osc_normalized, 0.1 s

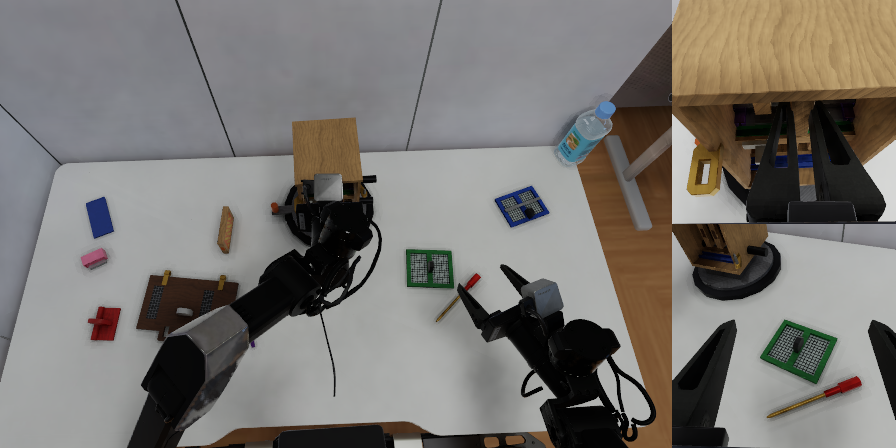R 285 -259 178, 88 39 -26, 38 -92 -10, 83. L 467 -14 182, 94 -1 -34, -2 -100 0, 12. Camera 72 -12 879, 42 -1 -91, -5 -100 -1

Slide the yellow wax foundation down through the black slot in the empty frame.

[0.000, 0.000, 0.000, 0.000, 0.000, 0.000, -0.72, 0.017, 0.001, 0.000, 0.000, 0.000, 0.000, 1.00]
